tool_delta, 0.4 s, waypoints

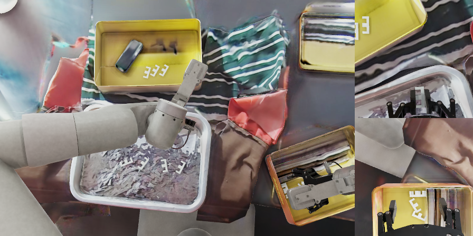R 303 898 4, -38 91 -14, -34 0 94, 69. L 4 917 193, 10 96 26, 92 1 -40, 14. Camera 1000, 0 98 21, 100 0 0

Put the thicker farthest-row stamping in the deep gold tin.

R500500500500500500501 L599444505500501500499
